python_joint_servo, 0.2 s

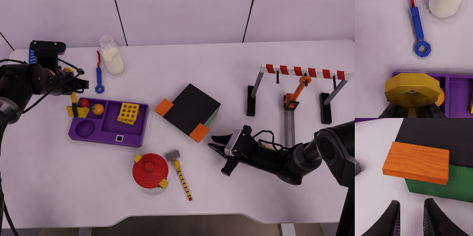R joints 15 121 -28 -42 -62 -4, 308 -77 49, 47 77 -43, 86 -51 4, 15. L joints 0 95 -71 -1 39 4, 426 300 187, 51 -3 -86, -10 -99 -3, 14. Camera -6 7 850, 44 2 -90, -1 -100 -3
right.servo_j([0.263, 2.110, -0.496, -0.738, -1.079, -0.072])
right.gripper.move(0.015)
left.servo_j([-0.003, 1.655, -1.243, -0.016, 0.680, 0.074])
left.gripper.move(0.014)

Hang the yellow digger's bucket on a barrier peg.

right.servo_j([0.272, 1.985, -0.478, -0.760, -1.057, -0.078])
right.gripper.move(0.023)
left.servo_j([-0.056, 1.599, -1.201, -0.028, 0.663, 0.187])
left.gripper.move(0.000)
